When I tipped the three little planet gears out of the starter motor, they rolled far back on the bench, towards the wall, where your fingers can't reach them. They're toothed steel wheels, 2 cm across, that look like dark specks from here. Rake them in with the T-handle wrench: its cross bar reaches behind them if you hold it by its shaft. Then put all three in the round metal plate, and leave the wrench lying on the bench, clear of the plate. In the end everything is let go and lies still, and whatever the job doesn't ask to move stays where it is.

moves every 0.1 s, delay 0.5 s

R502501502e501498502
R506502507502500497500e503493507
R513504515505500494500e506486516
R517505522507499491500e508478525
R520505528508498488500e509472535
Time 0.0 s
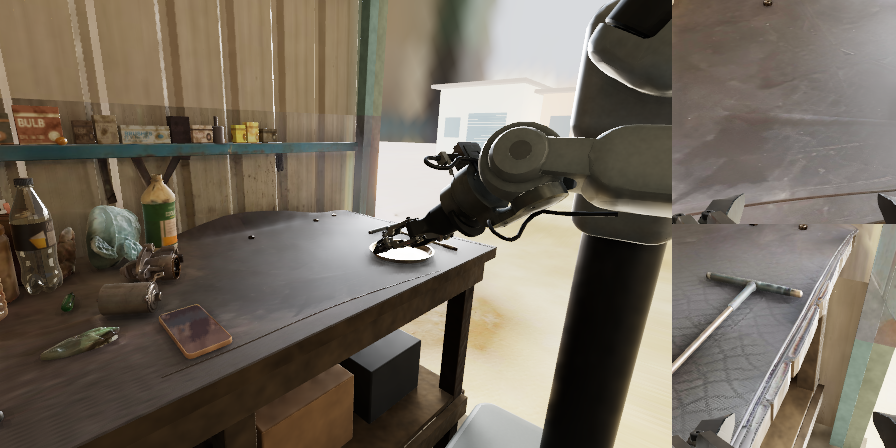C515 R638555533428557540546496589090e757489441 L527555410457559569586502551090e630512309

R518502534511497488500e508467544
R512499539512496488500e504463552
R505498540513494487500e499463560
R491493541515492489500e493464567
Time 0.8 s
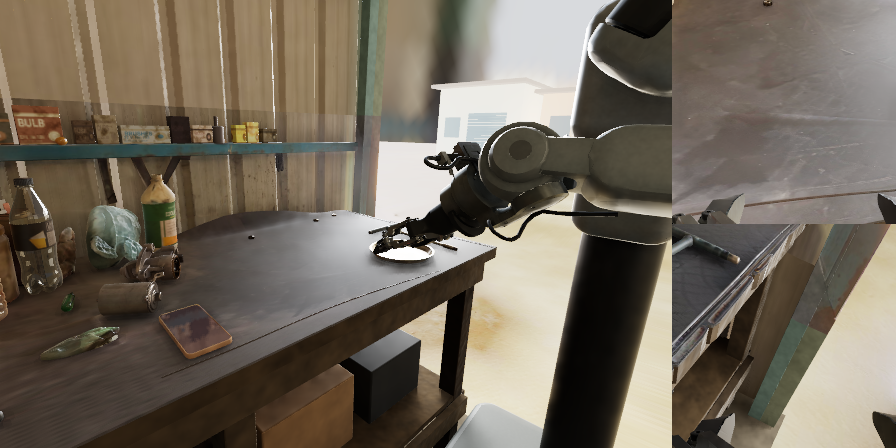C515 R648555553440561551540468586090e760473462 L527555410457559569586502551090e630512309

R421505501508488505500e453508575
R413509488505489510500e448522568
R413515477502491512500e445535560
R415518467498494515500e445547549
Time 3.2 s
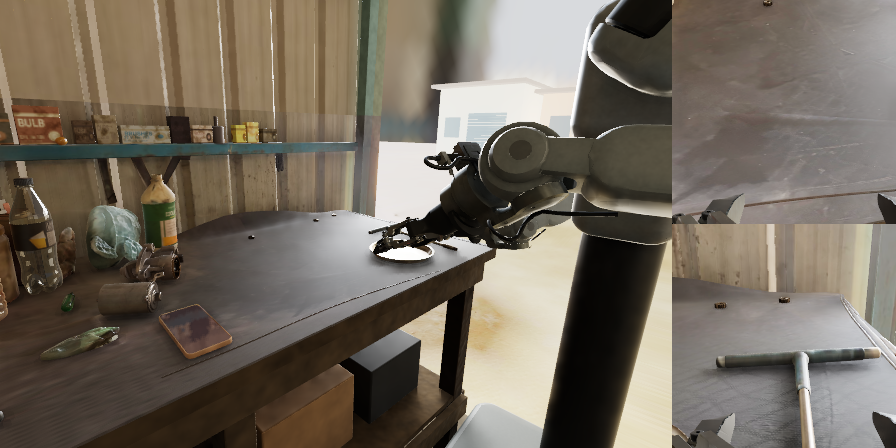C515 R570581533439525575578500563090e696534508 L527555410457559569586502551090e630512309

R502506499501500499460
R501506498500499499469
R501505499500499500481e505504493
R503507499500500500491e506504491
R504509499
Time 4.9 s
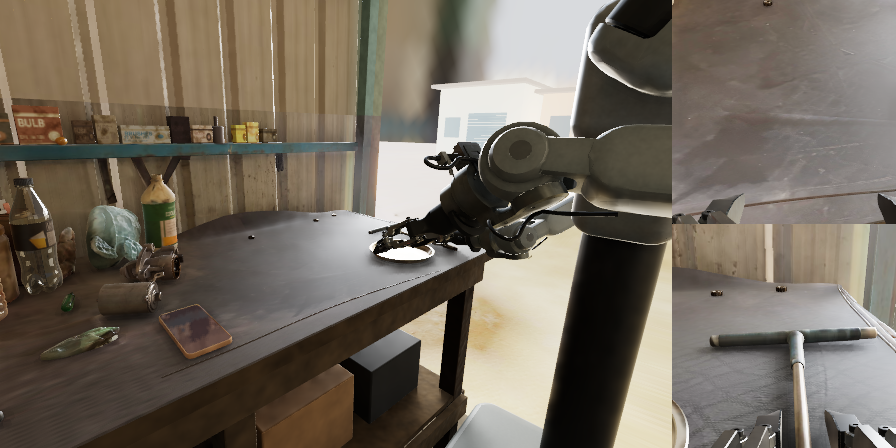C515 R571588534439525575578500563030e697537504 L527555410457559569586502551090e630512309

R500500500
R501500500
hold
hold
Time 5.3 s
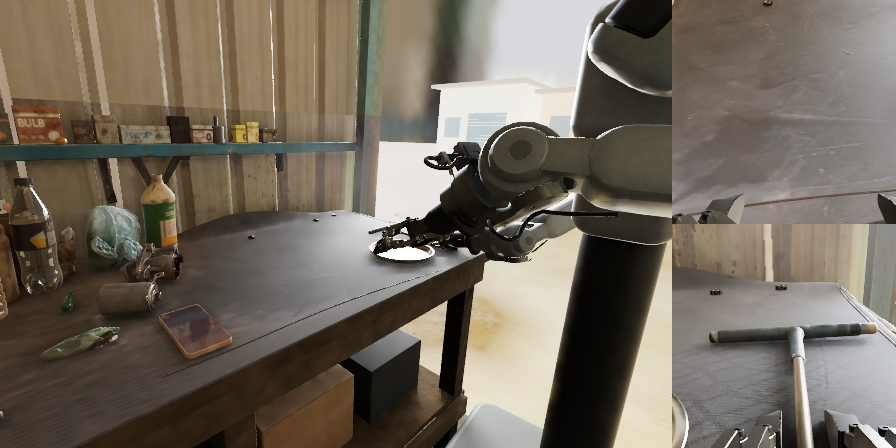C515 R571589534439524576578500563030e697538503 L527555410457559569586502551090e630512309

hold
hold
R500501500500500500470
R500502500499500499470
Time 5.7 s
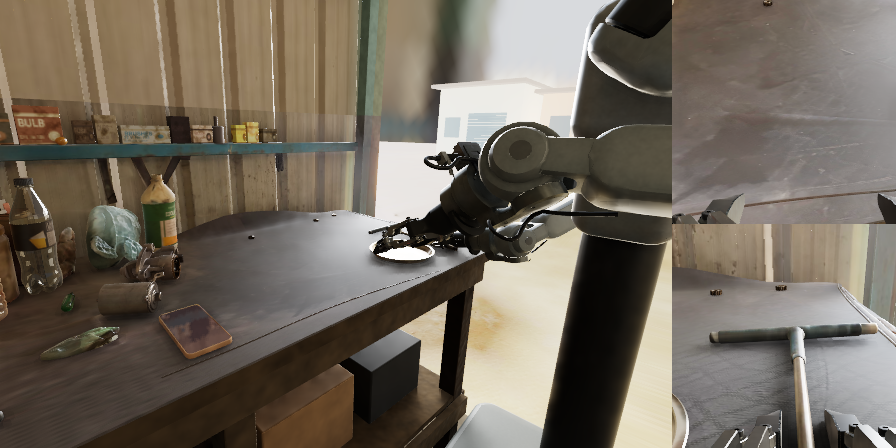C515 R571589534439524576578500563030e697538503 L527555410457559569586502551090e630512309

R500502500499500499481
R500502500499500499488
R500502500500500500488
R500501500500500500488
R500494500
R500486500
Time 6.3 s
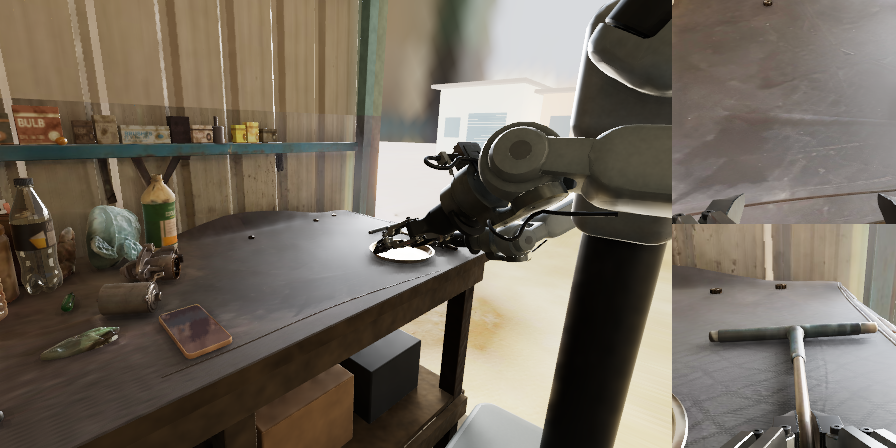C515 R571589534439524575578500563012e697538503 L527555410457559569586502551090e630512309

R495477506
R488471514
R482472524
R478476527500500502490
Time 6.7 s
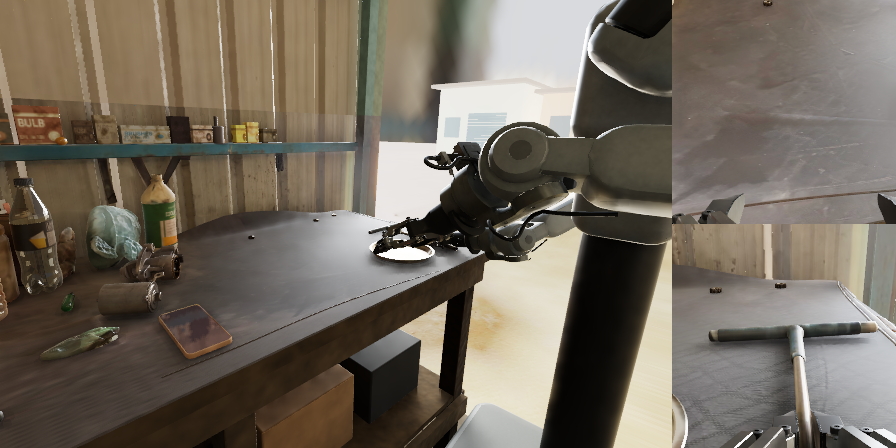C515 R571589534439525575578500563012e697537504 L527555410457559569586502551090e630512309

R477483530500501501490
R476487532
R476490531500502501490
R476490530
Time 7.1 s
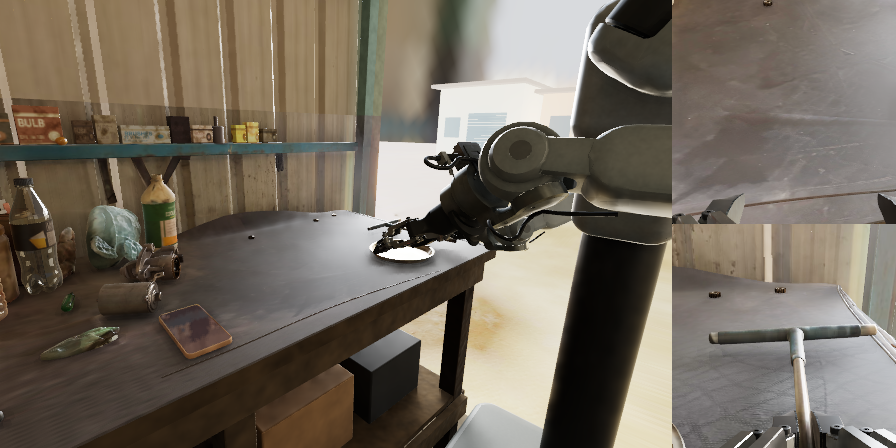C515 R569583537440527575578499563012e697536506 L527555410457559569586502551090e630512309

R474489530500501501490
R475490530
R476489531500501501490
R476489531500502500490
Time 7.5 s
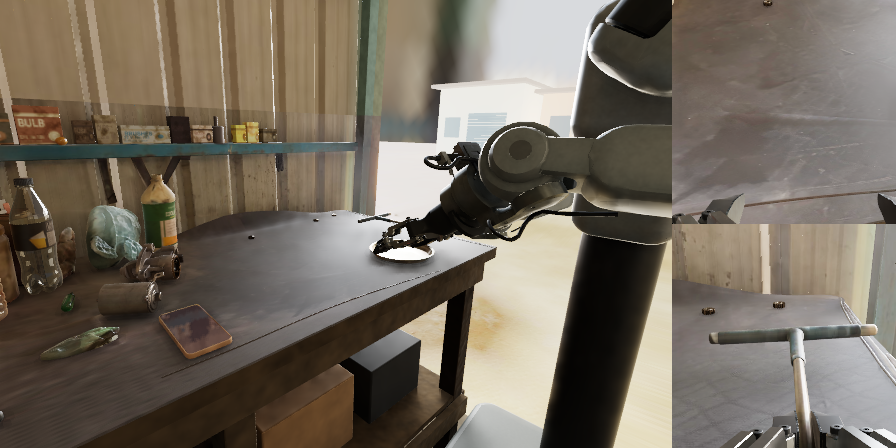C515 R561580547440528575578500562012e692535509 L527555410457559569586502551090e630512309

R475489531
R474489529500501501490
R476490529
R475489531500502501490
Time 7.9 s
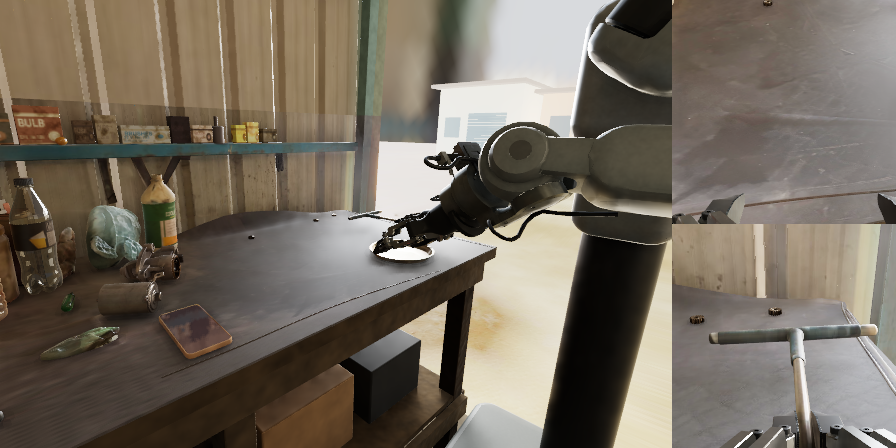C515 R552580558442530575579500561012e684535511 L527555410457559569586502551090e630512309

R475489531
R474489529499501501490
R476489528
R479489526500501501490
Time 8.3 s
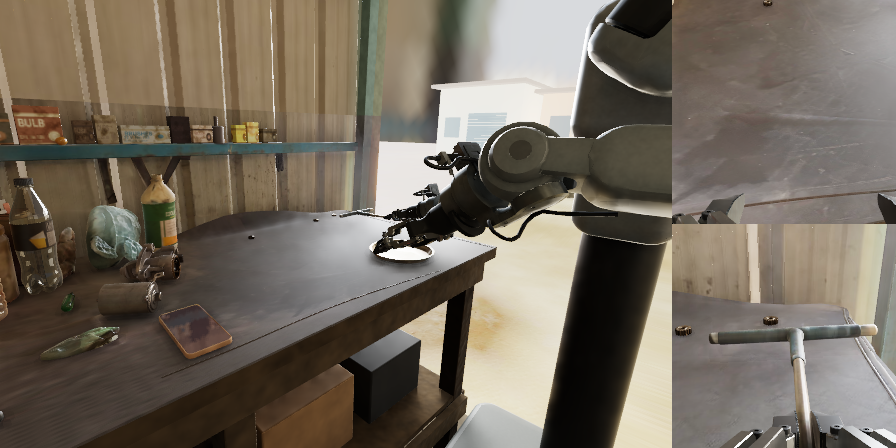C515 R544579570443532576580499560012e675534513 L527555410457559569586502551090e630512309

R484490519
R481481521
R477472526
R483473520
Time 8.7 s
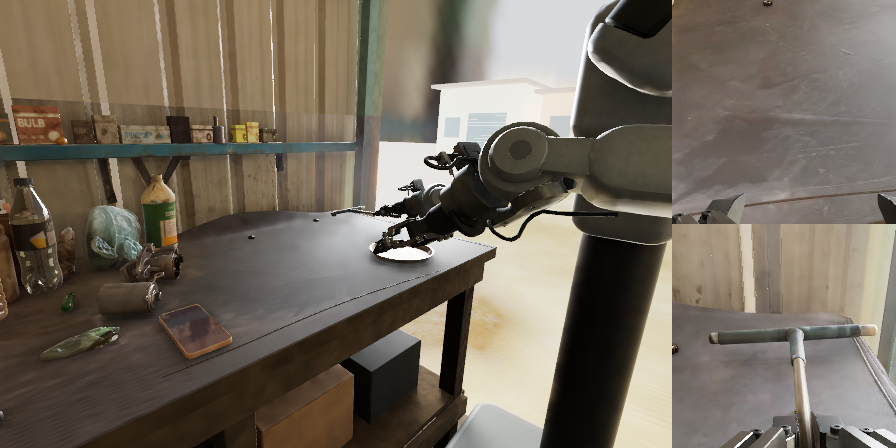C515 R535579581445534576581500559012e666533515 L527555410457559569586502551090e630512309

R492483509
R497495501
R497496500
R498496500
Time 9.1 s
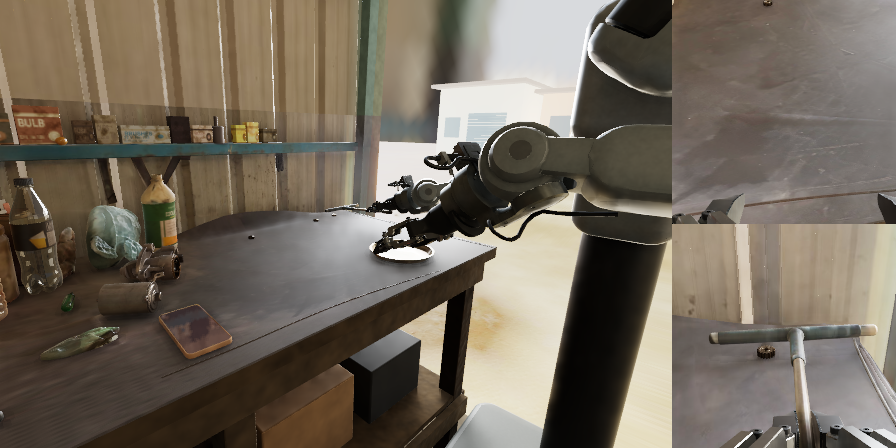C515 R529576589445536576581499559012e659530516 L527555410457559569586502551090e630512309

R498496500
R499496501
R499497501
R499498500
hold
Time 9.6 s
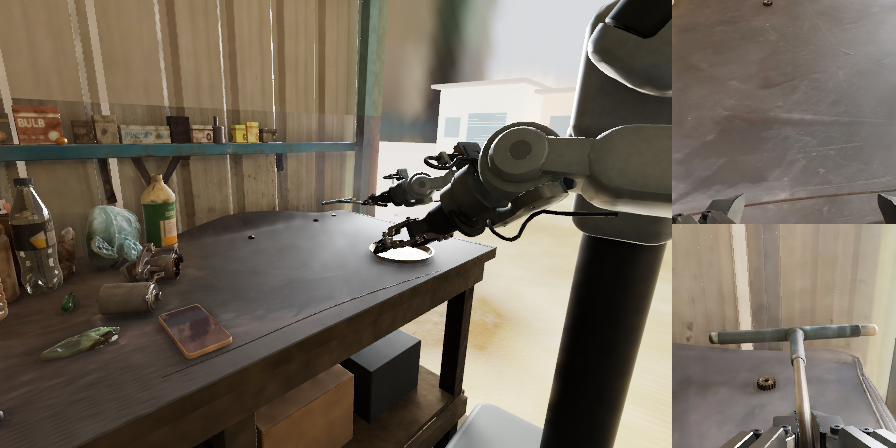C515 R526572593445535576581500558012e655528517 L527555410457559569586502551090e630512309

hold
hold
R495507507498501498490
R490514514497500496490
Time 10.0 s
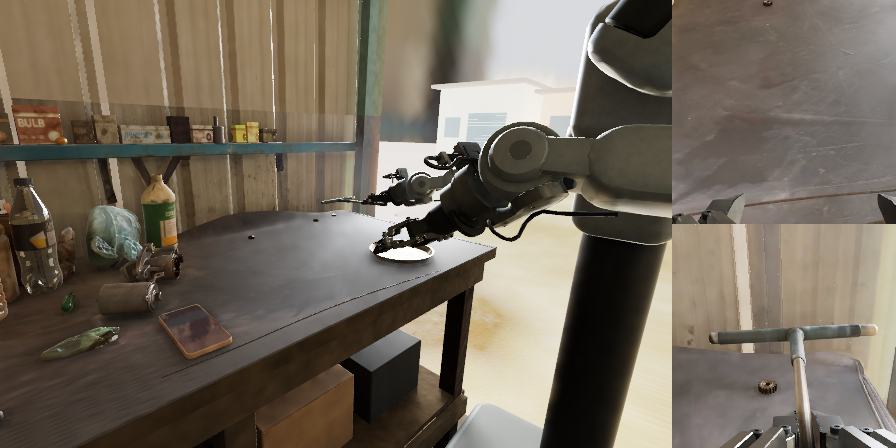C515 R526571593445534576581500558012e655528517 L527555410457559569586502551090e630512309

R489518515496500496490
R492520514497501497490
R495522507
R498522502
R501517498
R503511497
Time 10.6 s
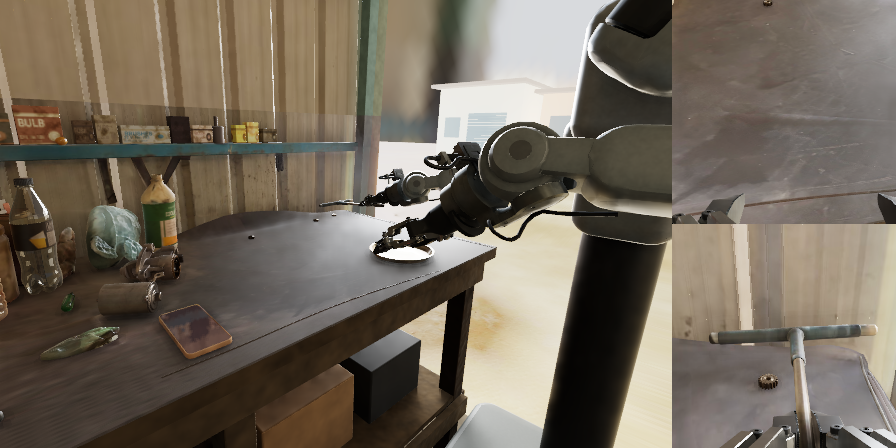C515 R523574596446538575581499559012e651527517 L527555410457559569586502551090e630512309

R506507488
R509507479501500500490
R498506473
R488507472
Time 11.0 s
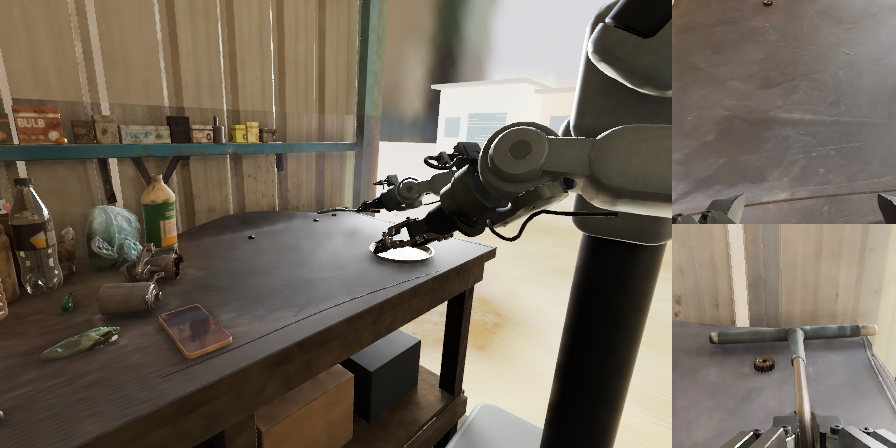C515 R521581599447540575582499558012e645526515 L527555410457559569586502551090e630512309

R477504469
R474504468
R486503468
R498503466e504503498
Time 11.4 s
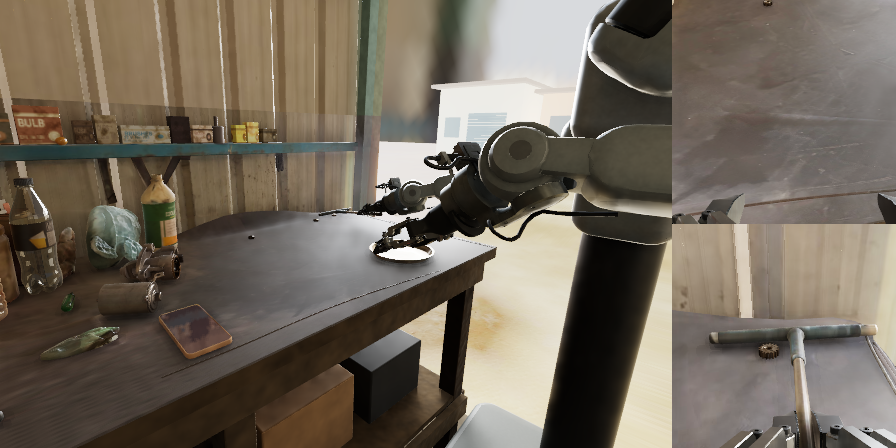C515 R523583594447539576582499557012e647528514 L527555410457559569586502551090e630512309

R512505469e519505504
R521505471500498499490
R527506474499497499490
R528506475499498498490
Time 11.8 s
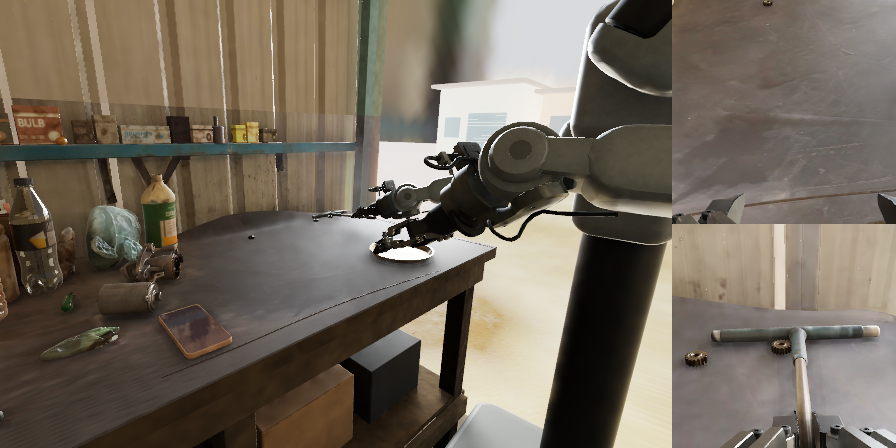C515 R515583583447539576582499557012e643530510 L527555410457559569586502551090e630512309

R529506475500498498490
R528506473
R529506475499497499490
R529505476499497499490
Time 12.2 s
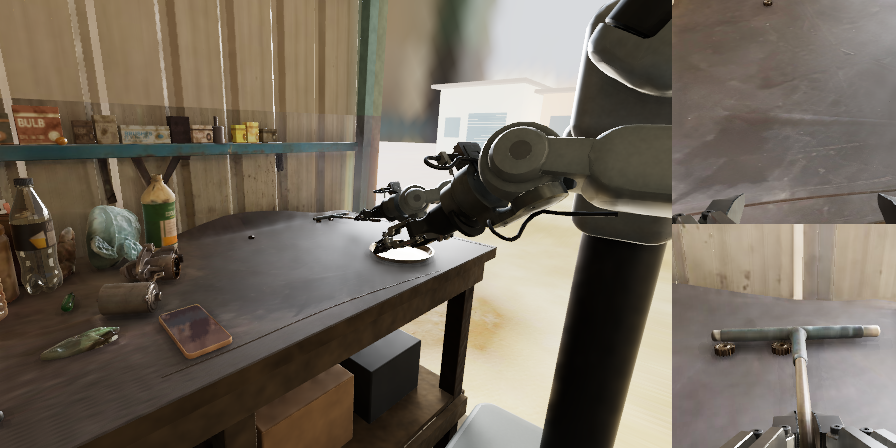C515 R520582570445539574581500559012e650532510 L527555410457559569586502551090e630512309

R531505477500497498490
R531505477500497498490
R531504477499497499490
R531505477499496499490
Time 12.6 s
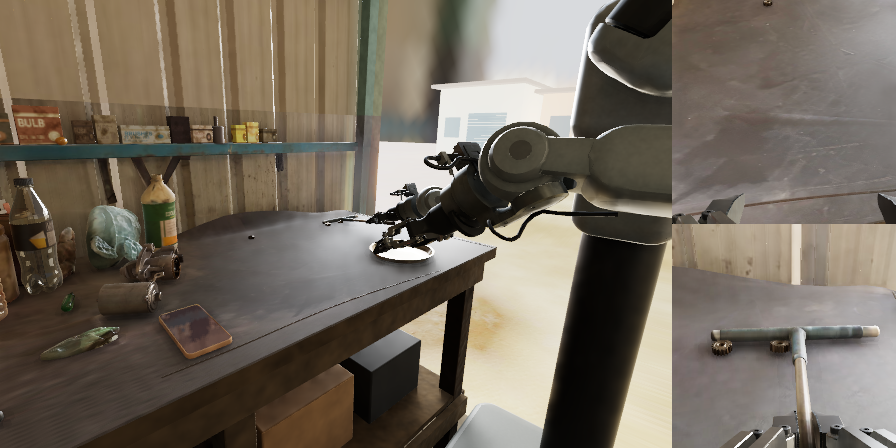C515 R529582561444539573579499561012e660535511 L527555410457559569586502551090e630512309

R529505479500496498490
R528505482500497498490
R517500495
R508496508
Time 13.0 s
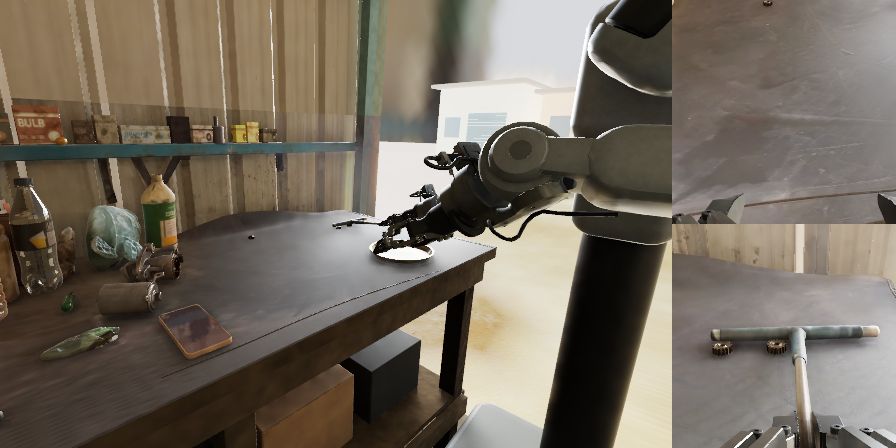C515 R541582551441540570576500565012e674535513 L527555410457559569586502551090e630512309

R493490508
R482484503
R472488498500499501490
R468495498500498501490
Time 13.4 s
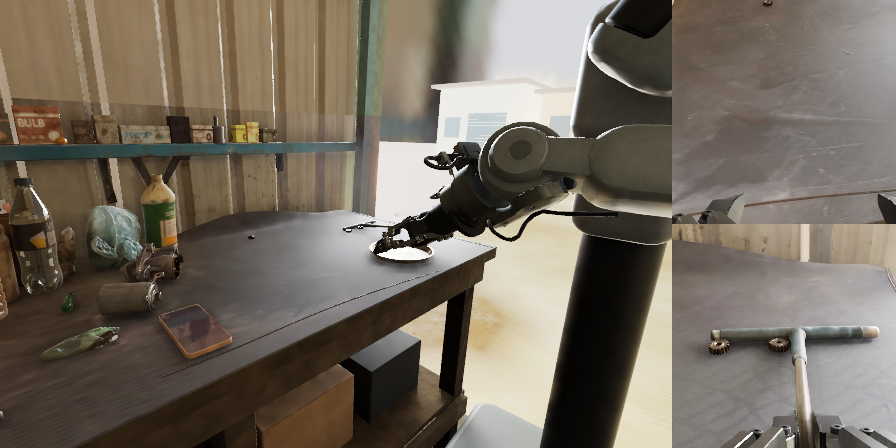C515 R550582544438541567573499568012e682533514 L527555410457559569586502551090e630512309

R467501497501497500490
R466503496501496501490
R467503496500496501490
R468503497500497500490
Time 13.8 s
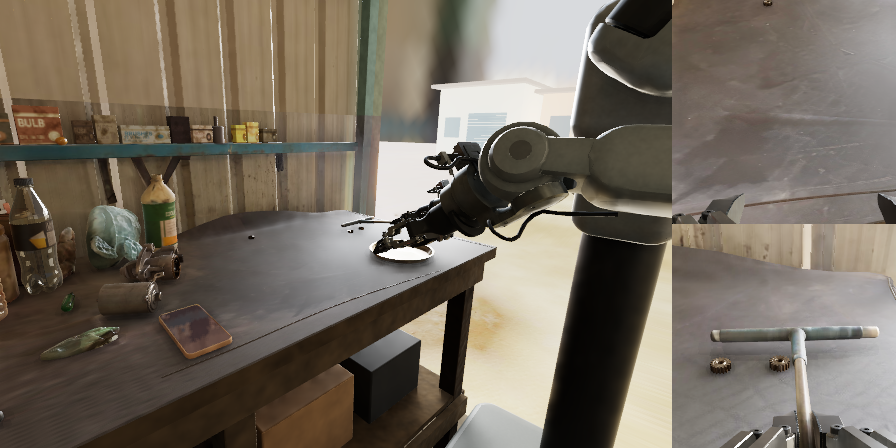C515 R544577546438540567573499568012e679533514 L527555410457559569586502551090e630512309

R467503497501497500490
R466503496501496501490
R467503496501497501490
R467502497501497501490
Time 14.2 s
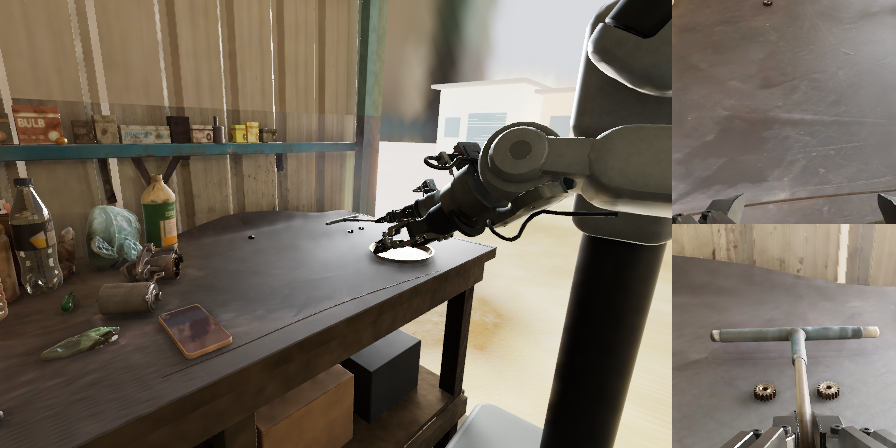C515 R533577545434539565570499571012e670534514 L527555410457559569586502551090e630512309

R466502496500496501490
R467502497500497500490
R471506498501498500490
R474509496501497501490
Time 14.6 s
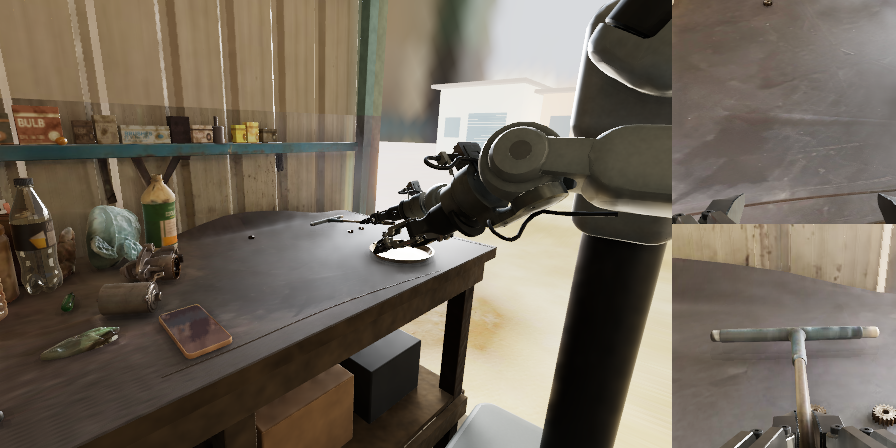C515 R520578544431537562567499575012e660534512 L527555410457559569586502551090e630512309

R485515497
R493518499
R498520499
R500520498
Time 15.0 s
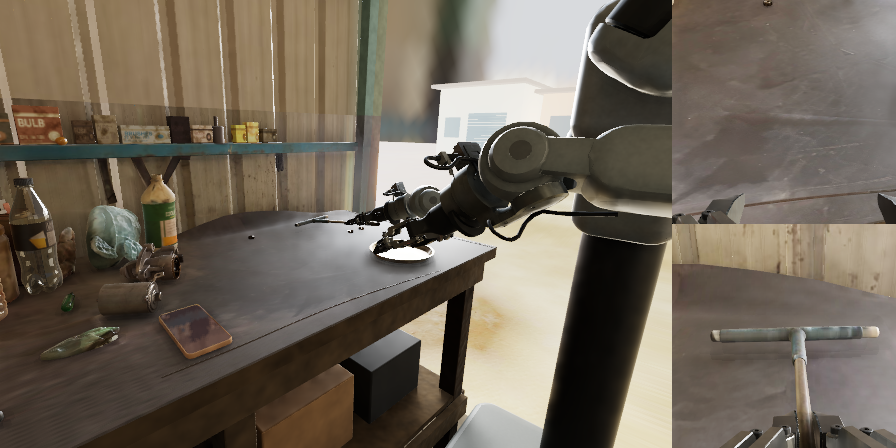C515 R507579543428536559563500578012e651533510 L527555410457559569586502551090e630512309

R501516498e496498500
R502513498e497497503
R502509499499500498526
R503507499499500498526
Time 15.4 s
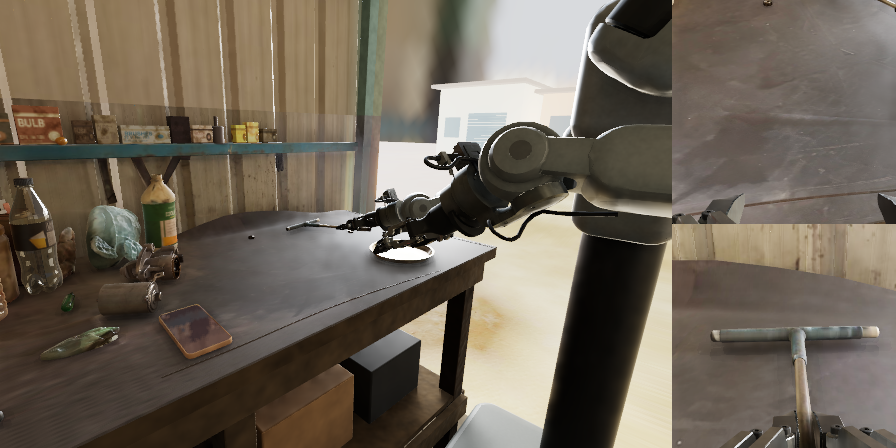C515 R501583543426535558562500579012e645533507 L527555410457559569586502551090e630512309

R503499499500500498521
R503493499500500499507
R509478504
R516467509
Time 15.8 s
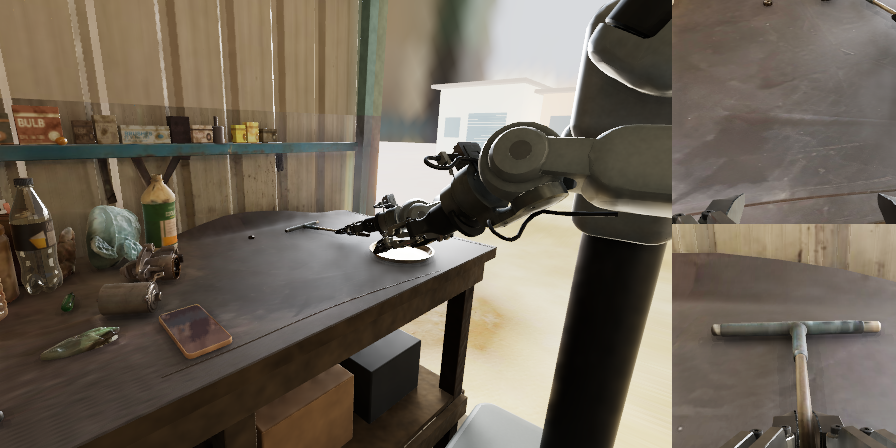C515 R500587543426534558562500579014e643533507 L527555410457559569586502551090e630512309

R513477509
R507495505
R505508500
R504509499
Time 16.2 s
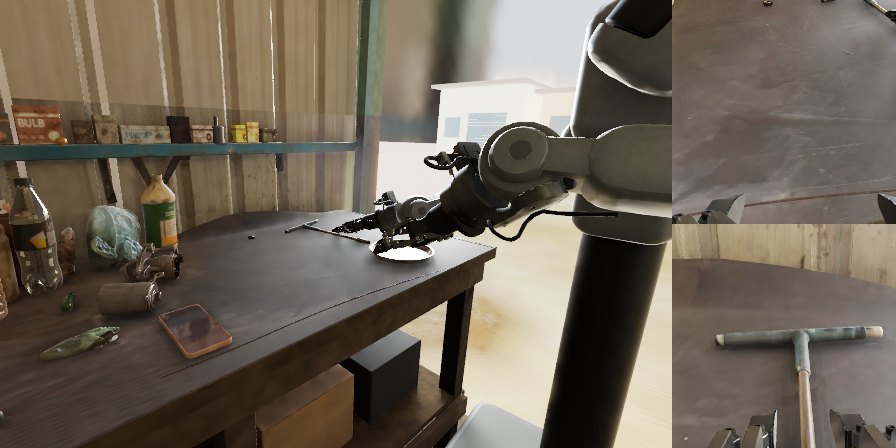C515 R500583542426534557561500579037e644532508 L527555410457559569586502551090e630512309

R504509499
R503507499
R502504500
R501503501
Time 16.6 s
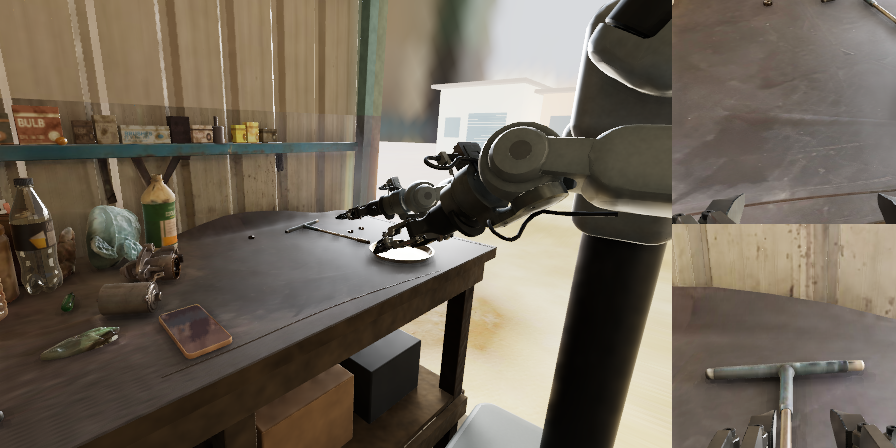C515 R503573545426533558561500579037e648530512 L527555410457559569586502551090e630512309

hold
hold
hold
hold
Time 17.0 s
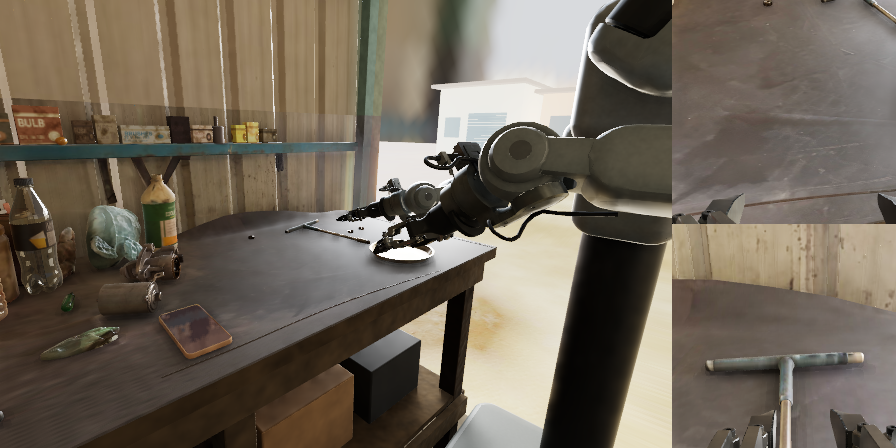C515 R504575544426535558561500579037e648530512 L527555410457559569586502551090e630512309

R501501502499498497500e502495506
R504504507497493492500e507483521
R512503516495488486500e514467537
R525502524493486482500e521455545
R536498524491487483500e525451544
R539495519491490486500e525455535
